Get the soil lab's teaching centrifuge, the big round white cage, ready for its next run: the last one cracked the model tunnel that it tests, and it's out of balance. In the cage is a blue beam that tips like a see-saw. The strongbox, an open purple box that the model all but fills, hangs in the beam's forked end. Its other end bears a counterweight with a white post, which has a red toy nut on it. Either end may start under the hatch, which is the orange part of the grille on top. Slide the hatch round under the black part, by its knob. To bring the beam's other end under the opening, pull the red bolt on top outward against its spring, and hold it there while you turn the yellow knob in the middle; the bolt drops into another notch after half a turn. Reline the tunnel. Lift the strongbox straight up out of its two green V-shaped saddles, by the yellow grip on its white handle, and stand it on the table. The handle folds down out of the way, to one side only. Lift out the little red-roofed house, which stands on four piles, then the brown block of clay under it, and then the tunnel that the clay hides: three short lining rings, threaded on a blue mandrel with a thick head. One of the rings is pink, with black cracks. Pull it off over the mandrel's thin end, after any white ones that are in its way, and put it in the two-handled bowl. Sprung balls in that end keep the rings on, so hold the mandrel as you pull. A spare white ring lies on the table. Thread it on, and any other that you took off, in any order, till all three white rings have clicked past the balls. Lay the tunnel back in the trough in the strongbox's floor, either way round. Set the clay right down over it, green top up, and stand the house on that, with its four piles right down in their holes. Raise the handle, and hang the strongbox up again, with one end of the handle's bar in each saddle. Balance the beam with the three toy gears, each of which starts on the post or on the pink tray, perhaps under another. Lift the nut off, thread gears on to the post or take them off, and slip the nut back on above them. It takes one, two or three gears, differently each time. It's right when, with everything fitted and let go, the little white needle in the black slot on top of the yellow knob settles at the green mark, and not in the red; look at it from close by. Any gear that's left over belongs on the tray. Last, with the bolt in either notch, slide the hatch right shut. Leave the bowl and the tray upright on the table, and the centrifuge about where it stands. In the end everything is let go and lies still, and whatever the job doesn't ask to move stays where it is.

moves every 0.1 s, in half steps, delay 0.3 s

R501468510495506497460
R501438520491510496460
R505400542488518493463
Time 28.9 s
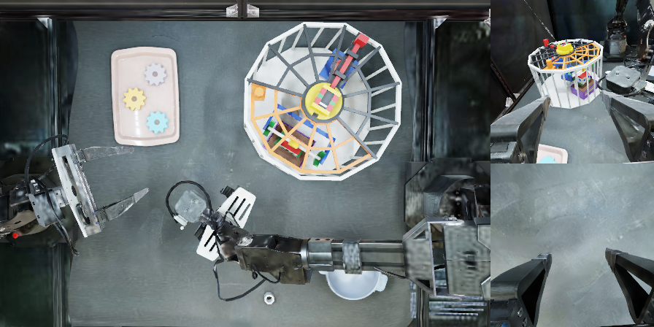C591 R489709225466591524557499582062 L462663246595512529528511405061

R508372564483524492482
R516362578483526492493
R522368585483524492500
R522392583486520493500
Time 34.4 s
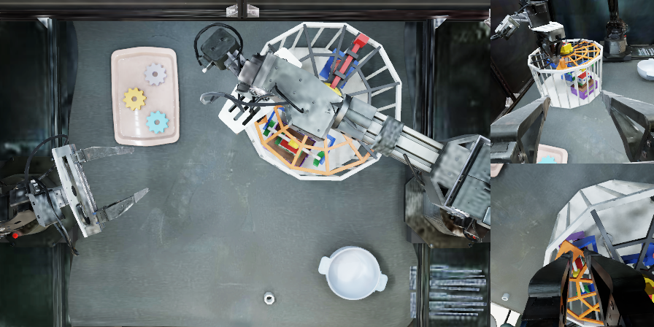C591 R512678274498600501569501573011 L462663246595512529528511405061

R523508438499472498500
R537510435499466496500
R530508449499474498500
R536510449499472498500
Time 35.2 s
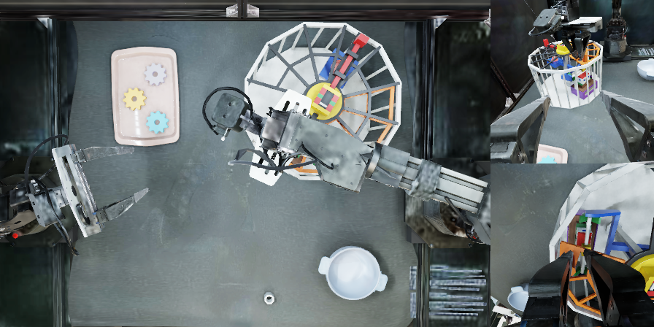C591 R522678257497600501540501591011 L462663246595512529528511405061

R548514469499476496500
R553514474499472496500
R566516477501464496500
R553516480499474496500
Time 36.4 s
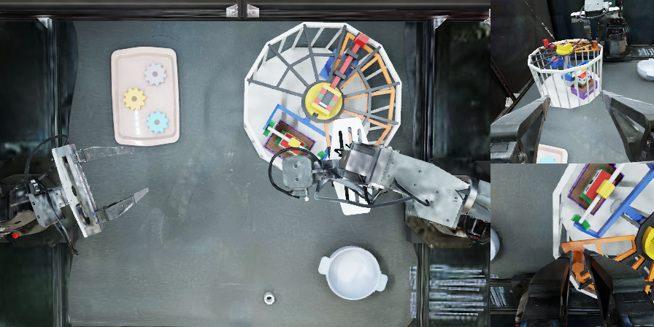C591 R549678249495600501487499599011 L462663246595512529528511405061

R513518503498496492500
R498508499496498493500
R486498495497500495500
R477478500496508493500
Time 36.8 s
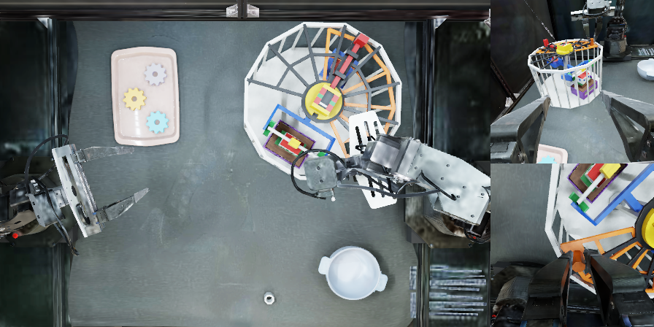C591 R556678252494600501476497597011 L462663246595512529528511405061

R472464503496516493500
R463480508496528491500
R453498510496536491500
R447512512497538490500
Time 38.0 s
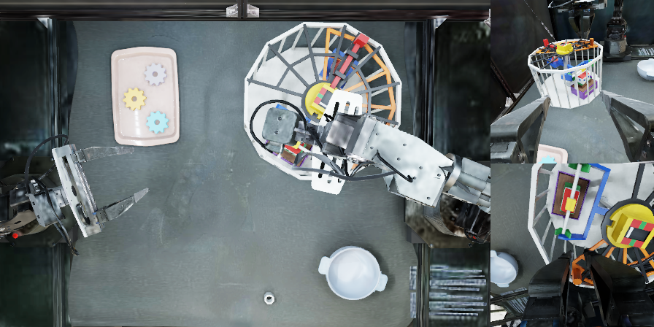C591 R539669258498600502527499596011 L462663246595512529528511405061

R473520501497514495500
R475520500497514495500
R478518502498514494500
R482520501498510492500
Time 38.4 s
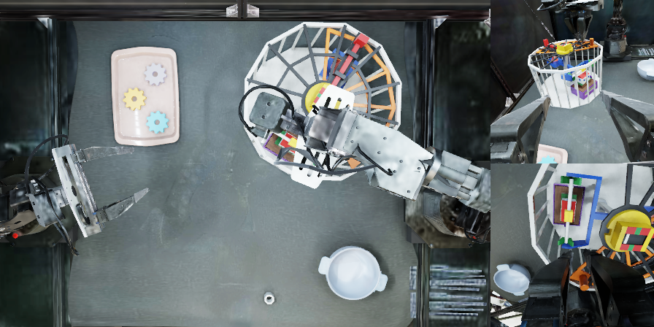C591 R535669259499600502540498592011 L462663246595512529528511405061

R485524498498508492500
R489528497497510495500
R490526494498508494500
R493524496498504494500
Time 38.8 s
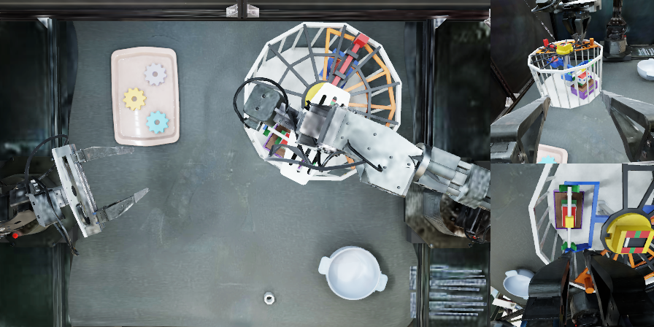C591 R532669260499600502547498588011 L462663246595512529528511405061

R495524495498500494500
R494524493497500495500
R494524493496500493500
R497524495498500492500
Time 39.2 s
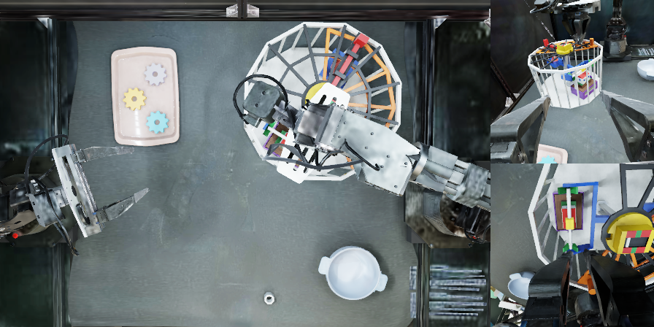C591 R532669260499600502550498586011 L462663246595512529528511405061

R497518497
R497510497
R499506498
hold
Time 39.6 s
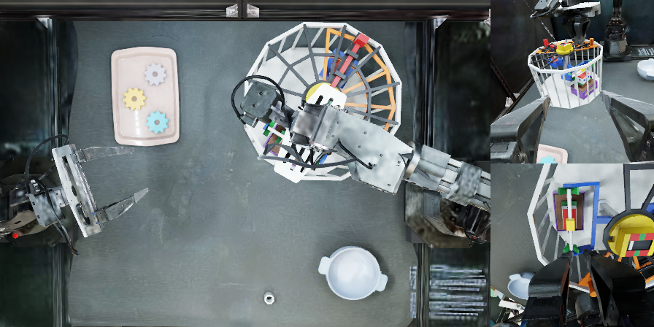C591 R531671259501600502551498586011 L462663246595512529528511405061

hold
hold
R499530496498498501520
R500560494496498501520
R502562493496498501511
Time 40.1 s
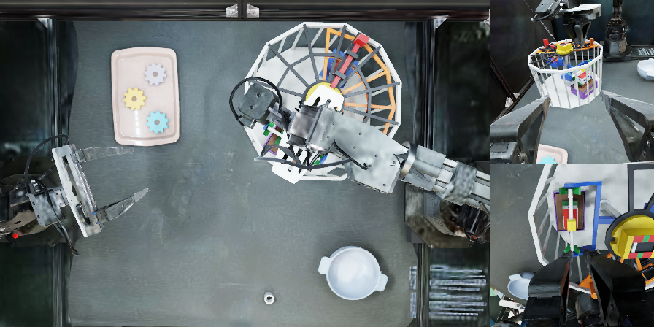C591 R531672259502600501550498586011 L462663246595512529528511405061

R500560494497498503500
R498556492
R498552494497498503500
R501536496
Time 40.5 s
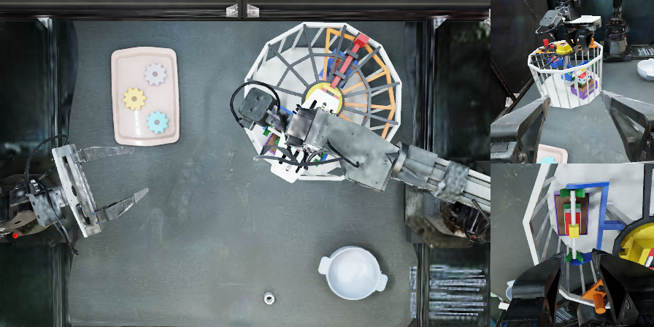C591 R531680258501600500551499586031 L462663246595512529528511405061

R501528498
R501526498
R502526499
R502524499
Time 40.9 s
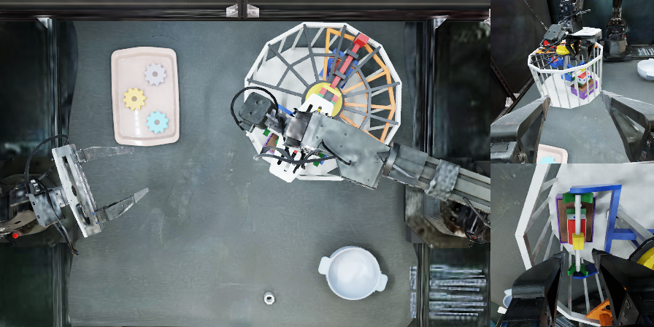C591 R531688258500600499550501586031 L462663246595512529528511405061

R502520499
R501516498
R500514500499498502500
R496516501
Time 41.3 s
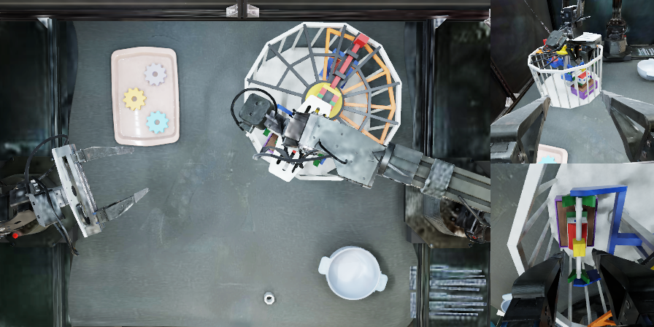C591 R530692258500600499550501586031 L462663246595512529528511405061

R496512501
R498508501
R502504499
R502504499
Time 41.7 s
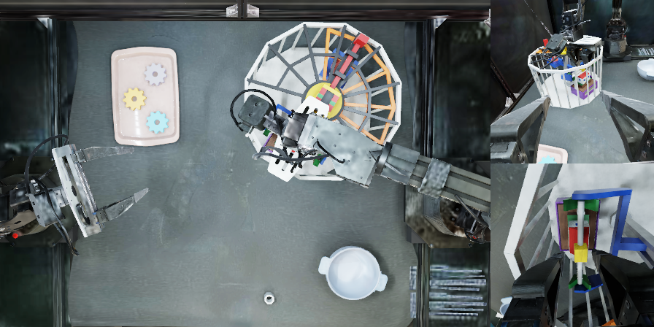C591 R530694258499600498550502586031 L462663246595512529528511405061

hold
hold
hold
hold
hold
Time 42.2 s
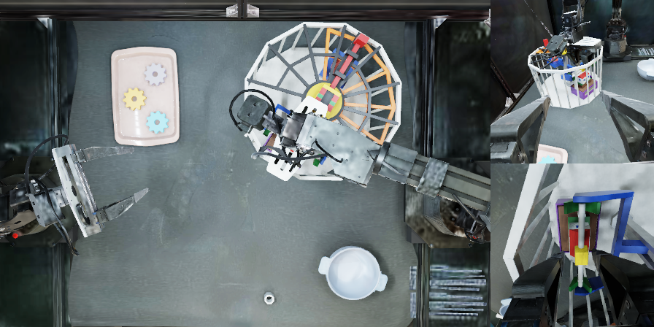C591 R529695258498600498550502587031 L462663246595512529528511405061

hold
hold
R502500501501500502469 L498504499492500502487
R502498501501500502469 L497506497483502505487
R499498498501502502483 L495520495471502510492
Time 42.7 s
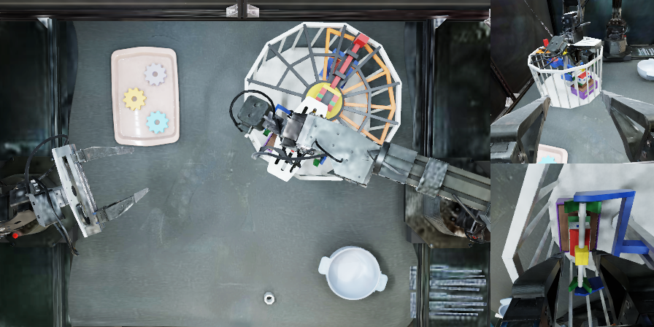C591 R530695257499600498549502587031 L462663246595512529528511405061

R499496496501500502485 L491526498464500513500
R499498496501500502485 L491530498463498516500
R499496496501500502485 L493532496461496518500
R493476498503500503490 L493532496462494520500
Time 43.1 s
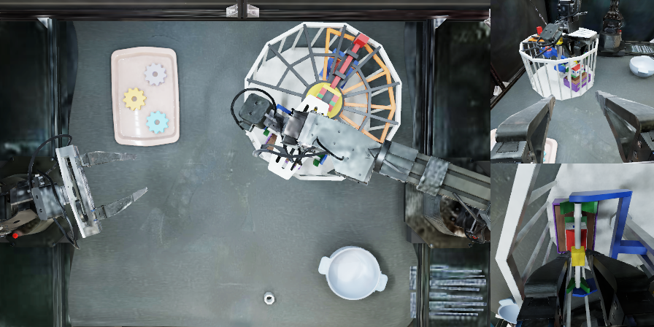C591 R530695258498600498550502587016 L461667244594521526526499404049

R488454501504500507490 L492534494460494523500
R487432499504498507490 L492532492463494526500
R489414499503500510490 L491530490466494528500
R491402496502500508490 L491524490472494526500
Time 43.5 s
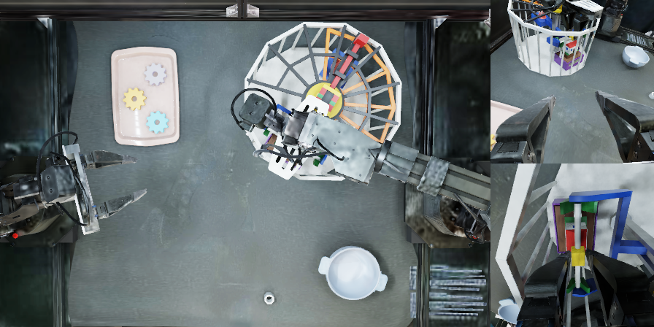C591 R530695258498600498550502587016 L459674242591536521529481406049

R490394494502500508490 L489520490476492525500
R491406496502500508490 L494510491482494519500
R493404498502500508490 L493510489484496519500
R495398497502500508490 L492512486481496522500
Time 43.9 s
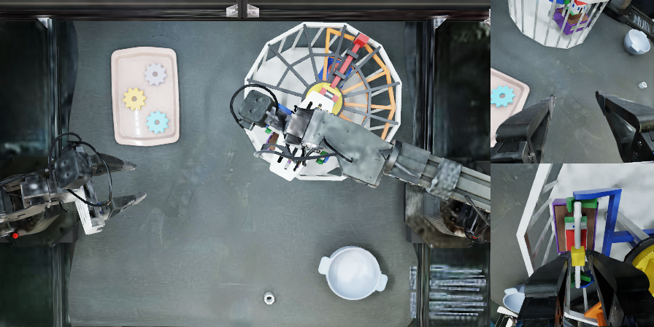C591 R530684258499600498549502587016 L456682239581557513539464415049

R498406499504502507490 L495508487484496519500
R496404499504502507490 L492508484483496521500
R498398499501502504490 L491510480482496525500
R496412499 L494506485487496520500
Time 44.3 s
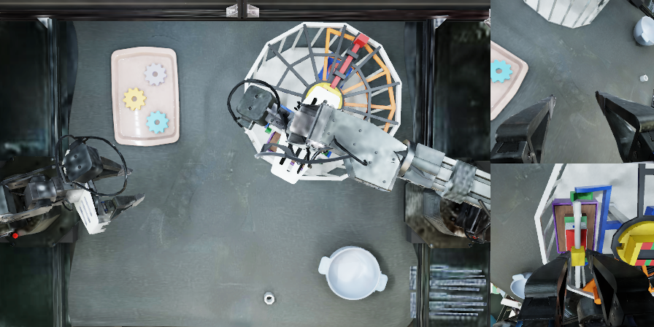C591 R530674258499600498549502587016 L453685237573568509547460421049

R492418494501506504490 L491506482488496524500
R490418492501514504490 L488506478485494529500
R490434492501512504490 L494502483489498521500
R475458476501520502490 L491502482490496525500
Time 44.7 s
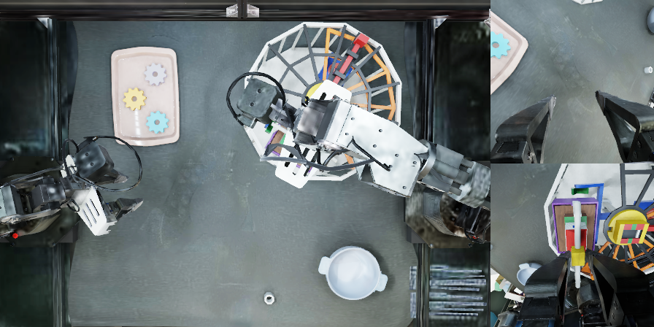C591 R530658258498600498549502587016 L451689233560580503557460428049

R459474461501532502490 L488504478490492532500
R443476447501538502490 L485506473491492537500
R437476442501540502490 L483504473494492539500
R459480461501524502490 L490498484496496526500
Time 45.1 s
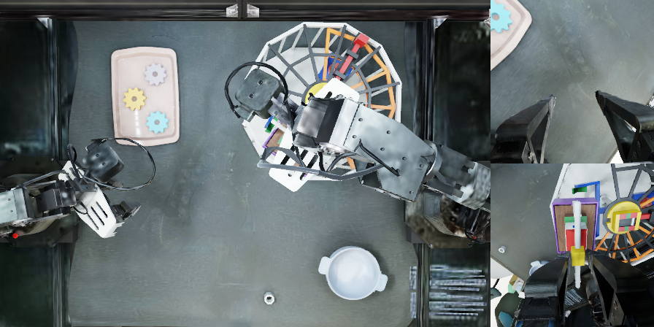C591 R527650256498600499560502580016 L448691230545589498567465434049

R459480461501524504490 L490496486500496525500
R450478457501534504490 L488496485502492532500
R462480464501526504490 L492494486502496524500
R460484459501524502490 L490492486505496526500
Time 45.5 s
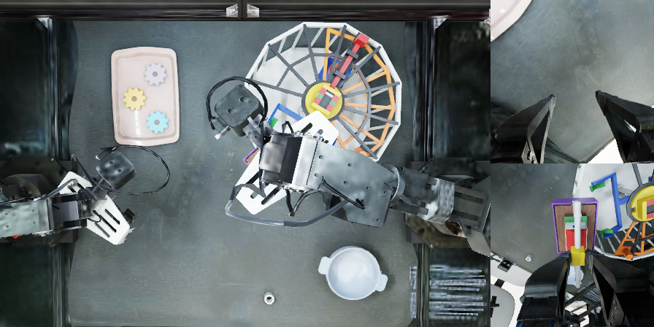C591 R518648247499600499575502566016 L444693225524597496576478439049

R456486458501534502490 L486492485508490531500
R450494451501540502490 L489492488506494523500
R449500447501540504490 L497490495504500507500
R452510452501540504490 L502490501
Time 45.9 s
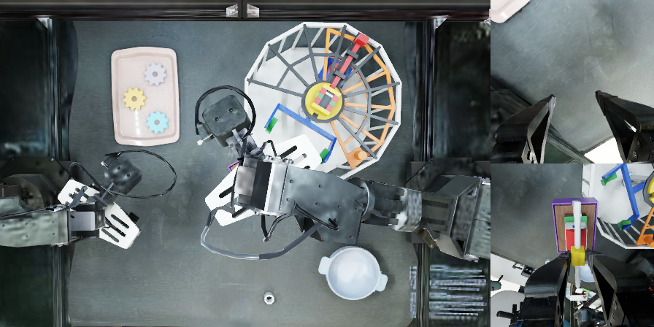C591 R511647241499600499586501550016 L442693223506600499582494443049

R458520457501542504490 L504490501
R463534462501542502490 L504490501
R468546465502542499490 L504490501
R481530476502526499490 L502492501
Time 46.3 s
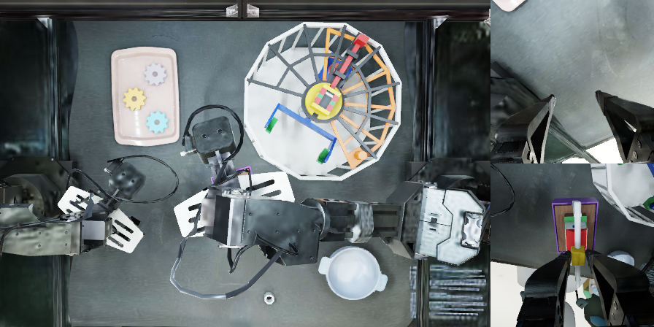C591 R501651233500600499597500526016 L440693221498600501583502444049

R484530479501526502490 L502494501
R484530479502536506490
R482542478502538506490
R483536475502534506490
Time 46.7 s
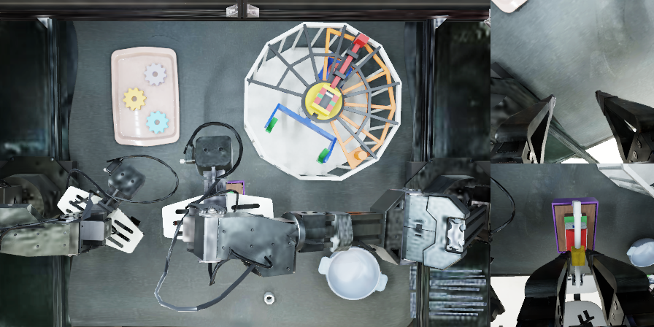C591 R496660228502600499600498504016 L441693221499600501583501444049

R486528479501528504490
R484530479501530504490
R480544478501536504490
R485532483501526504490
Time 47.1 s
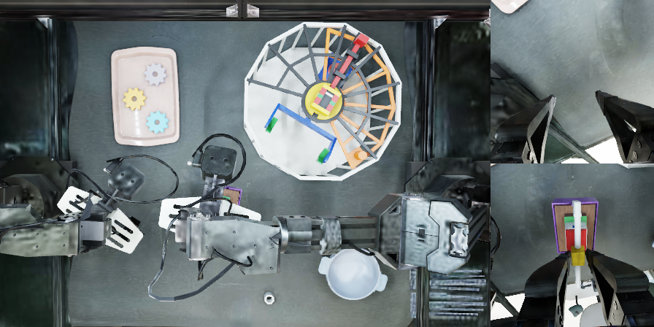C591 R492672224503600499598496481016 L441692222500600501583501444049

R484538479502526501490
R482542480502530501490
R485538483502524501490
R490532484501516502490
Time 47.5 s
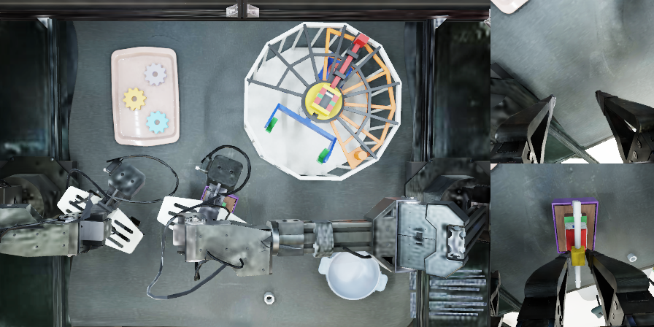C591 R489680222502600498593497463016 L441692222500600501583501444049

R491528490501514502490
R492528492501512502490
R494520491501510502490
R496514491501508502490
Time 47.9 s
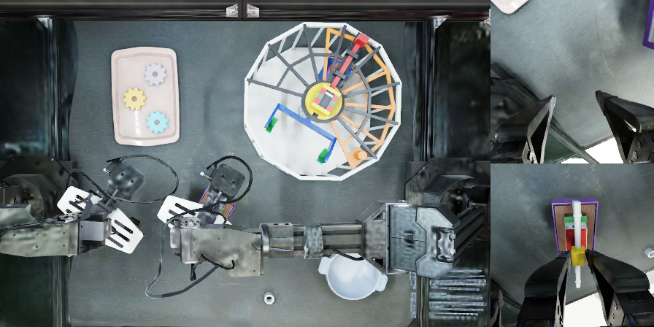C591 R486689219503600498587497450016 L441692222500600501583501444049

R497502490
R500500494
R498500494
R499502496
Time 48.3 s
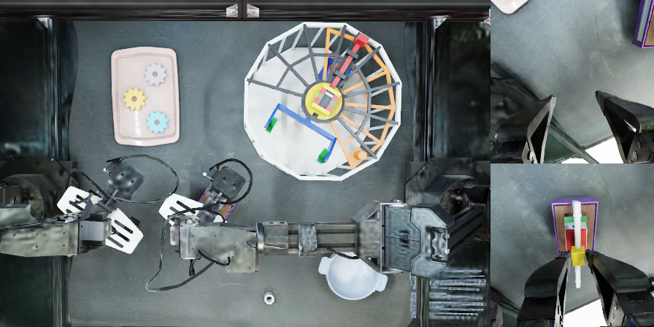C591 R485695219503600498584496445016 L441692222500600501583501444049

R499502496
R500504494
R500496494
R499494496
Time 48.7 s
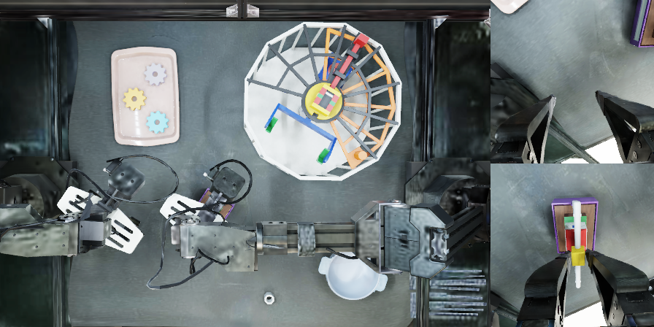C591 R485697218503600498584496445016 L441692222500600501583501444049

R499492496
R499494496
R499494496
R499494496
R501494496
R499494496
R499492496502502501529
R499492496502502501529
R501494496501502502522
R501494496
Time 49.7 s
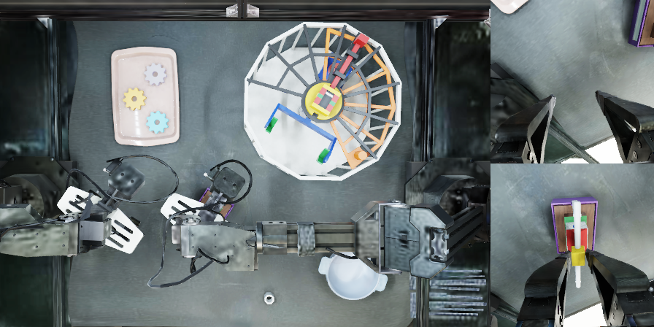C591 R485698218503600498583497445019 L441692222500600501583501444049

R500490500
R500488500
R499488498
R499488498
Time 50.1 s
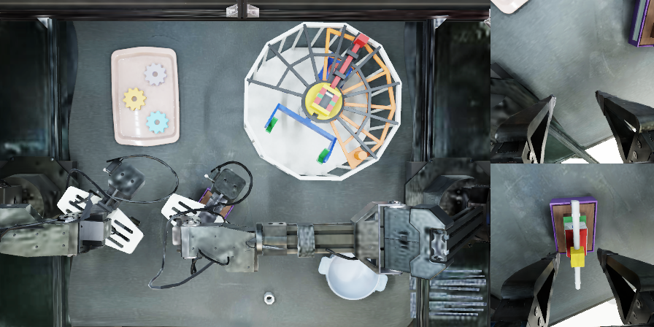C591 R485699218503600498583497444043 L441692222500600501583501444049

R499488498
R511488495501498502500
R524488490
R540490479
R548494471
R553504466
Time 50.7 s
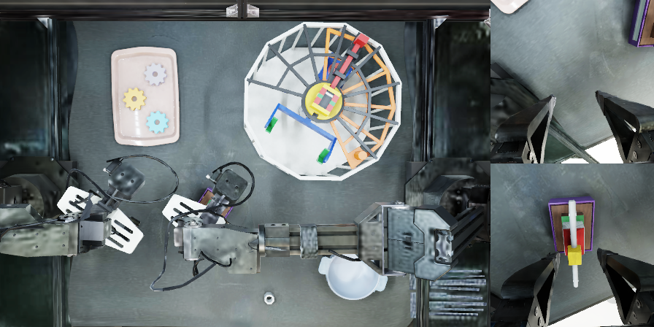C591 R487698217503600498583497444043 L441692222500600501583501444049

R554514463
R551528464
R548540469
R541554475
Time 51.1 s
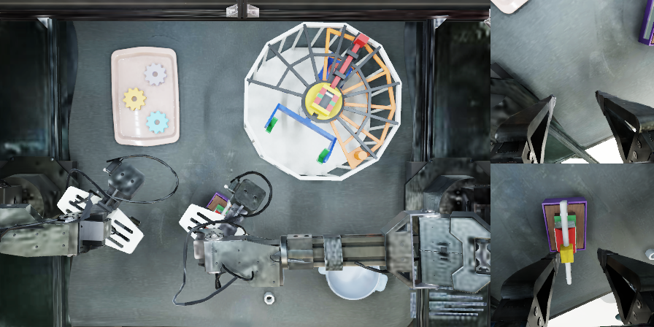C591 R495696213502600499583498444043 L441692222500600501583501444049

R533562477
R525566485500498494500
R522570488500498492500
R524568488501498487500
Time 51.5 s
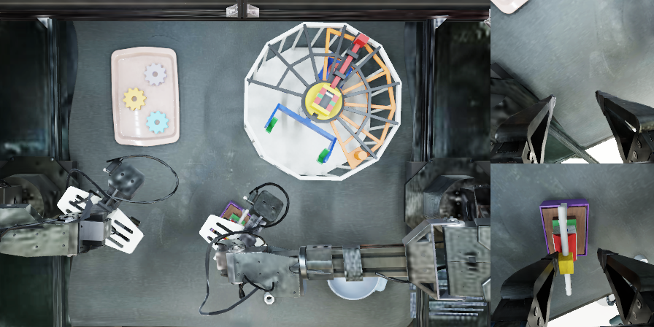C591 R502701208501600499583498444044 L441692222500600501583501444049

R526562489500498485500
R521532486499498488500
R515502486499498490500
R508472492499498490500
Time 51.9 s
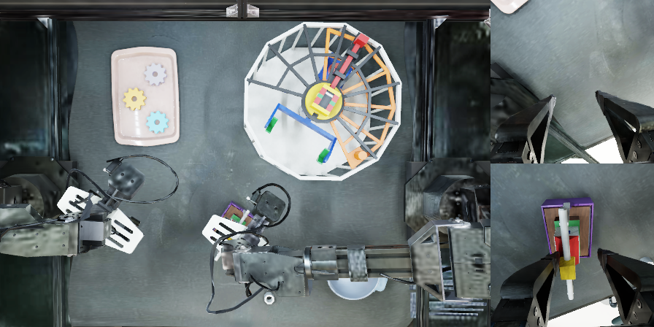C591 R501704208496600499583503444044 L441692222500600501583501444049

R496446499500498494500
R464456520499498496500
R444478537
R447506543500500494500
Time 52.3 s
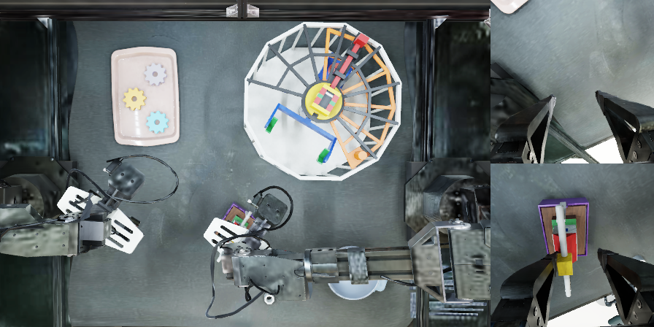C591 R503701207501600499583499444044 L441692222500600501583501444049

R452514546500502494500
R456514538
R461514531
R466514529
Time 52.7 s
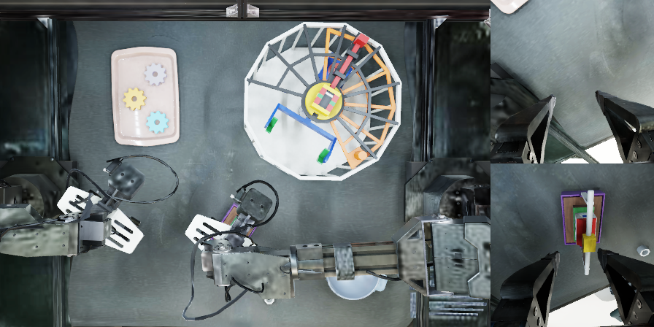C591 R495694210501600498584498445044 L441692222500600501583501444049

R472516528
R477516523
R484516519
R488524518
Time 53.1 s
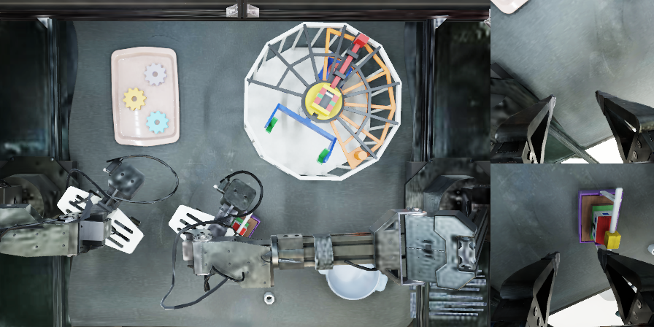C591 R489693214501600498584498446044 L441692222500600501583501444049

R490530517
R490532519
R490534517
R492528517
